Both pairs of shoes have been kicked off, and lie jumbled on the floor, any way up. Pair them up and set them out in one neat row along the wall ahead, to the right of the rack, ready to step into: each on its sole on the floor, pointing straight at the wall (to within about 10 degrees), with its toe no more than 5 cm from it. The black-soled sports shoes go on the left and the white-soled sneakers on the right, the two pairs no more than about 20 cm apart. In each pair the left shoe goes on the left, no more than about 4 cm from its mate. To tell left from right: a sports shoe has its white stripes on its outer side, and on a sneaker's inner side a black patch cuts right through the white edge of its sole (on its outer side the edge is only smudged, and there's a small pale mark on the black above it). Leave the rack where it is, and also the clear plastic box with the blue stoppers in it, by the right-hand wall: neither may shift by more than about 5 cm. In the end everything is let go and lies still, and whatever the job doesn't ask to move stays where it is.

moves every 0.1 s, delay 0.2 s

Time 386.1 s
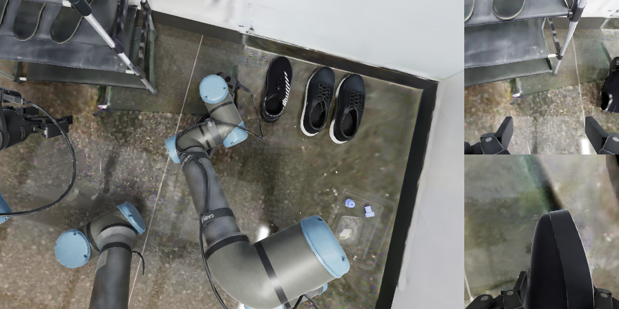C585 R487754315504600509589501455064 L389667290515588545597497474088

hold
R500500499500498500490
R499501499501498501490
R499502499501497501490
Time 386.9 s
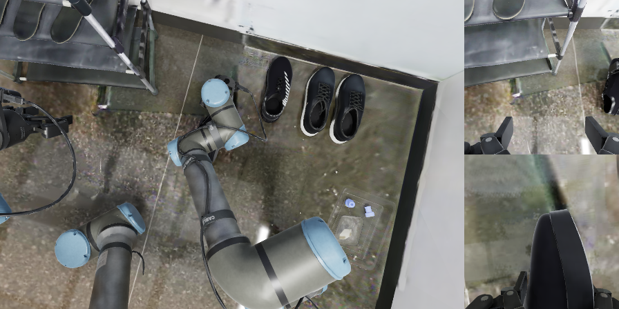C585 R487755314502600509592501462064 L389667290515588545597497474088

R500501500
R500502500
R500501500500499500524
R500500500500499500524
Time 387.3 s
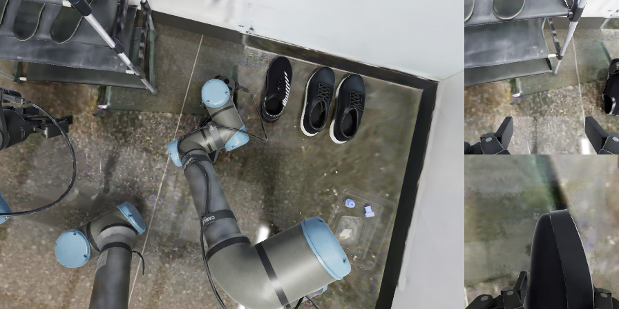C585 R488756314502600509593501463064 L389667290515588545597497474088

R500499500500500500524
R499499500500500500517
hold
hold
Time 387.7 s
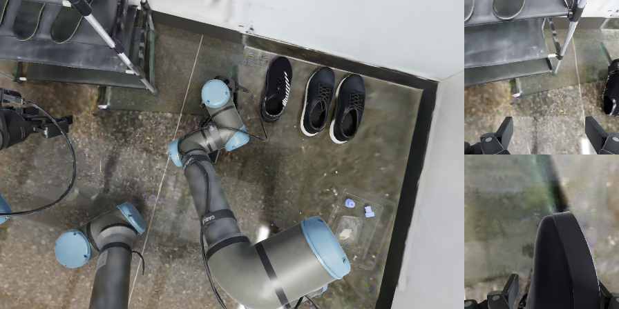C585 R488756314502600509593501464085 L389667290515588545597497474088

hold
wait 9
R500497500 L502503500500502500500
R500493500 L504506499500504500500
R500488499 L507510498499506499463
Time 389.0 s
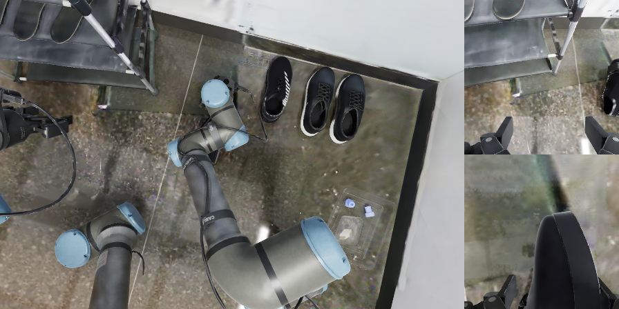C585 R487756314502600509593501464087 L389667290515588545596497474088

R500485499 L509511498499507499463
R500484498 L510513498499508499464
R500488499 L507511499499506499479
R501489498 L507511498499506499494
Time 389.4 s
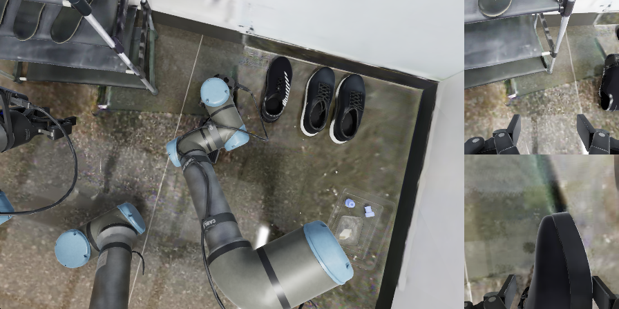C585 R487751313502600509593501464087 L392670290519588543594496467064

R501487497 L508512498499507499500
R502484496 L510514498499509499500
R502484496 L510514498499509499500
R503486497501500500500 L510513498499508499500
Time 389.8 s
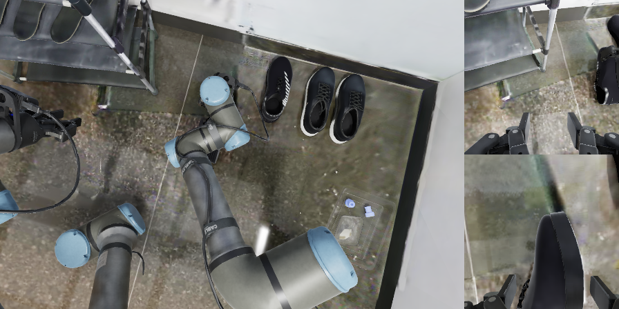C585 R488746312502600509593501464087 L394674289523589540591495459051

R505487495 L509513498499507499500
R507488494 L509513498499507498500
R508488492501500500500 L509513498499507498500
R509489492 L509513498500508498500
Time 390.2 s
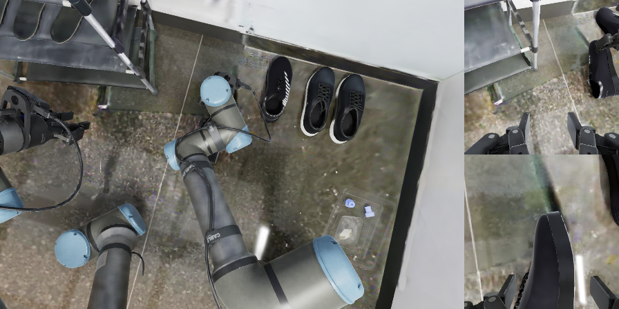C585 R489741311502599510593502464087 L398679289528589537586493450051

R509489492501500499500 L509512498500508499500
R508490493 L508511498500507499500
R509491492501500499500 L507510498499505499500
R509492491 L507510498499505499500
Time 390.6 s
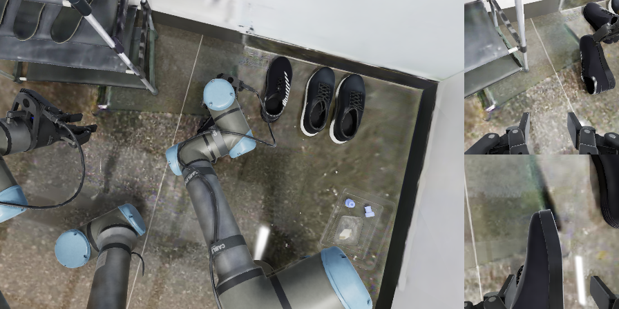C585 R491736308503599511593502464087 L401683288533588534581492442051

R511492491502500500500 L507511498500506499500
R511492491 L507511498500507498500
R511492491502500499500 L507510499500506498500
R511491491 L507509499500506498500
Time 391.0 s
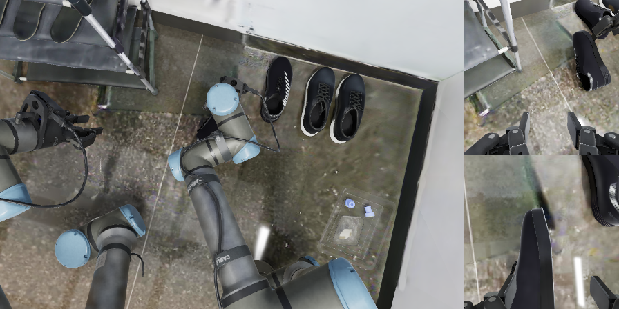C585 R494733305503599513593502464087 L403687287537588531576491436051

R511491490 L507510498500506499500
R510491490501500500500 L507510498500506499500
R511492490 L507510498500505499500
R511492491502499499500 L507510499500505498500
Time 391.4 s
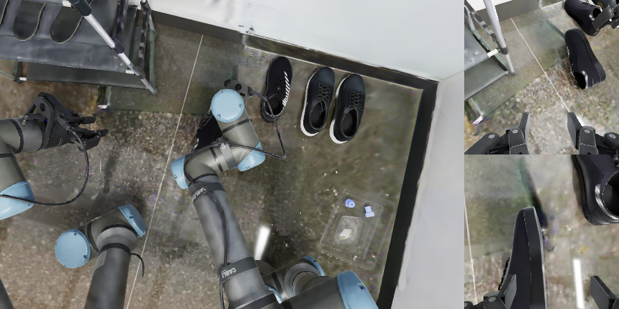C585 R498729302504599515594502465087 L406690287540587528571489430051

R511492491 L507510499500506498500
R511492491 L507510499500506499500
R511491491501500500500 L507510498500506499500
R511492490 L507509499500505499500
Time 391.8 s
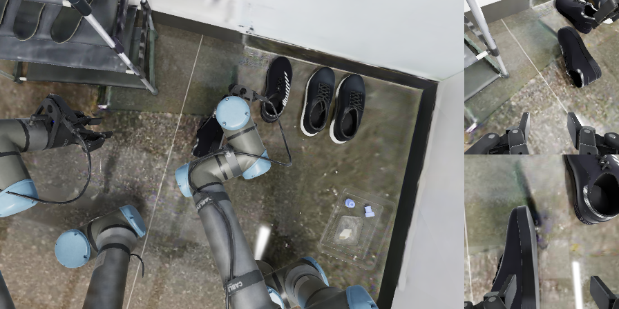C585 R501726299504599517594502466087 L408693286544586525566488426051

R509493492502500500500 L505507499500504498500
R509494492 L506508499500504498500
R510493492502500499500 L506508498501505498500
R511492491 L507510498501506499500
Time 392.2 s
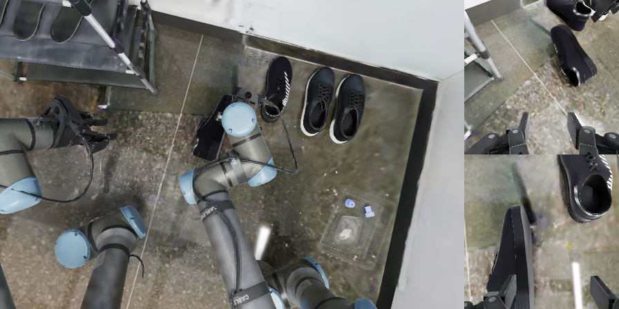C585 R504723295504598518594503466087 L410696286547585523561487422051

R511491491 L506509498501506499500
R511492491501500499500 L506509499500506499500
R511492490 L507509499500505498500
R511492490 L507510498500505498500
